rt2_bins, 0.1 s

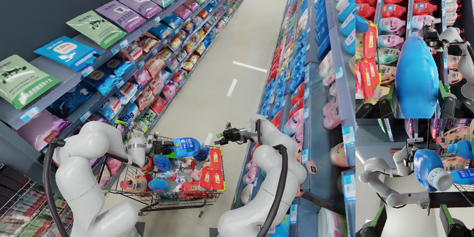R 574 -221 1139, -28 96 0, 0 0 -100, 88. L 512 32 1103, 24 -96 -15, 3 -15 99, 67. Camera -77 6 2151, 63 3 -78, 7 -100 2

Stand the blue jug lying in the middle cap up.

0 128 128 128 128 128 128 0 128 128 127 128 128 128 176
